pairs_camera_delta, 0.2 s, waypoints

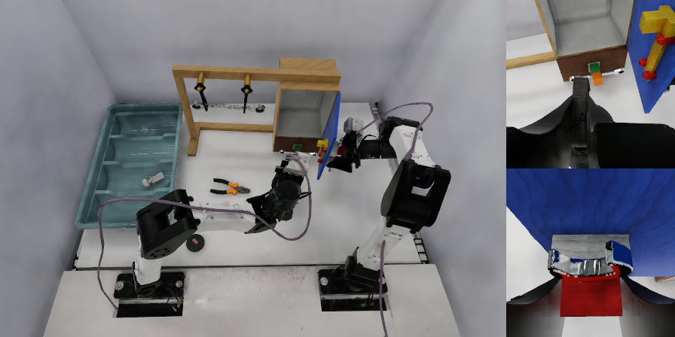R 248 -33 918, -91 2 41, 21 -83 52, 46. L 114 -12 876, 23 -79 57, 97 24 -6, 14. Camera 942, 1 -53 -85

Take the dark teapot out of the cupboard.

R: position x=+0 y=+0 z=+0 rotation rx=+0.0 ry=+0.1 rz=-0.1 grip=-45 | L: position x=+1 y=+30 z=-8 rotation rx=+1.7 ry=+3.0 rz=-3.8 grip=-14
